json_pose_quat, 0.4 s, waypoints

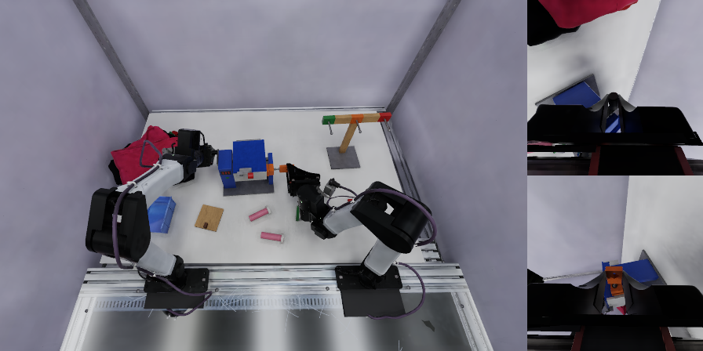R 342 -73 129, 99 4 -17, -17 1 -99, 30. L 425 217 127, 69 4 -72, 72 4 69, 18. Camera -114 14 860, 51 1 -86, -1 -100 -2
{"right": {"position": [0.342, -0.073, 0.129], "rotation": [0.470, -0.547, 0.532, -0.443], "gripper": 0.030}, "left": {"position": [0.425, 0.217, 0.127], "rotation": [0.256, 0.637, 0.674, 0.273], "gripper": 0.018}}

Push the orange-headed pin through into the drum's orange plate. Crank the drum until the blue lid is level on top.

{"right": {"position": [0.342, -0.060, 0.127], "rotation": [0.467, -0.547, 0.534, -0.444], "gripper": 0.000}, "left": {"position": [0.424, 0.217, 0.128], "rotation": [0.258, 0.635, 0.675, 0.273], "gripper": 0.000}}
